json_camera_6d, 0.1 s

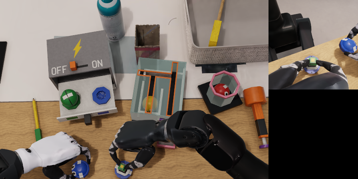R -30 188 813, -30 86 41, -91 -38 14, 11, tips -16 98 166, -15 137 176, -33 104 137, -39 104 115, -53 104 115. L -137 199 821, 50 76 41, 74 -63 24, 42, tips 42 103 149, 42 169 146, 50 117 106, 63 116 91, 86 113 82. Camera 876, -6 -38 -92
{"right": {"position": [-0.030, 0.188, 0.813], "rotation": [-0.277, 0.330, -0.903, -0.914, -0.380, 0.142], "gripper": 0.011, "thumb": [-0.016, 0.098, 0.166], "index": [-0.015, 0.137, 0.176], "middle": [-0.033, 0.104, 0.137], "ring": [-0.039, 0.104, 0.115], "little": [-0.053, 0.104, 0.115]}, "left": {"position": [-0.137, 0.199, 0.821], "rotation": [-0.443, -0.186, 0.877, 0.742, -0.625, 0.242], "gripper": 0.042, "thumb": [0.042, 0.103, 0.149], "index": [0.042, 0.169, 0.146], "middle": [0.050, 0.117, 0.106], "ring": [0.063, 0.116, 0.091], "little": [0.086, 0.113, 0.082]}}

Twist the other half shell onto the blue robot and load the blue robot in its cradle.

{"right": {"position": [-0.030, 0.190, 0.816], "rotation": [-0.260, 0.345, -0.902, -0.926, -0.353, 0.132], "gripper": 0.000, "thumb": [-0.016, 0.098, 0.166], "index": [-0.015, 0.137, 0.176], "middle": [-0.033, 0.104, 0.137], "ring": [-0.039, 0.104, 0.115], "little": [-0.053, 0.104, 0.115]}, "left": {"position": [-0.137, 0.199, 0.821], "rotation": [-0.443, -0.186, 0.877, 0.742, -0.625, 0.243], "gripper": 0.031, "thumb": [0.042, 0.102, 0.149], "index": [0.042, 0.169, 0.146], "middle": [0.050, 0.117, 0.107], "ring": [0.063, 0.116, 0.091], "little": [0.086, 0.113, 0.082]}}
